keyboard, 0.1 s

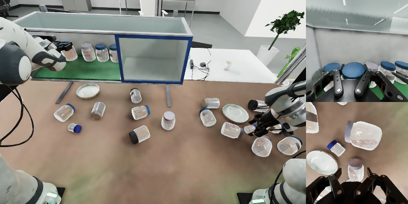R 604 710 501, -29 94 17, -42 3 -91, 88. L -570 425 965, 16 10 98, 99 -5 -15, 70. Camera 822, 2 71 71, 100 -3 0

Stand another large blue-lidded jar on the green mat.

L> f1 w4 x10
